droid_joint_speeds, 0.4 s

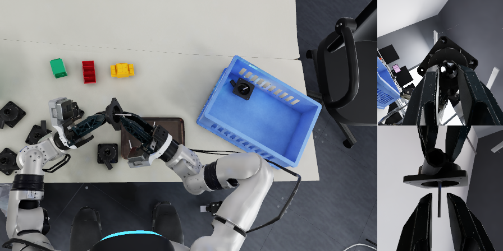R joints -90 -52 125 -29 -51 74 -30, 295 5 201, 59 76 27, -71 33 62, 14. L joints -35 30 -7 23 -93 51 -54, 304 53 188, 32 -77 55, -45 39 80, 17. Camera 141 3 860, 20 -19 -96, -6 -98 18

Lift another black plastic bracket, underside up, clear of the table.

[-0.88, -0.76, -0.25, -0.56, 1.13, -1.58, 0.48, 0.52, -0.01, -0.01, 0.01, 0.00, -0.01, 0.00, 0.00, 1.00]
